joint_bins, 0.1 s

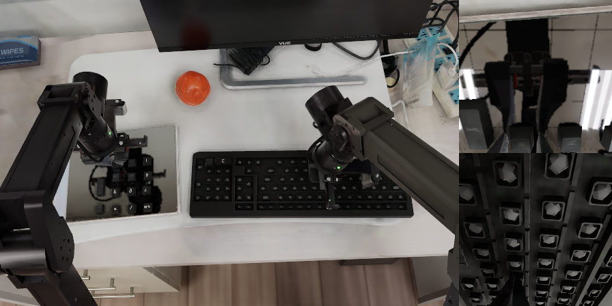R joints 28 106 82 -57 -11 120, 317 -91 25, 0 24 -97, -100 2 0, 0. L joints 2 109 88 -66 -1 -1, 363 313 21, -2 1 -100, 5 -100 -1, 23. Camera 5 7 867, 40 7 -91, 0 -100 -8

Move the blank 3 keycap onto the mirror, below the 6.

128 128 128 128 128 128 0 128 127 132 123 129 131 66
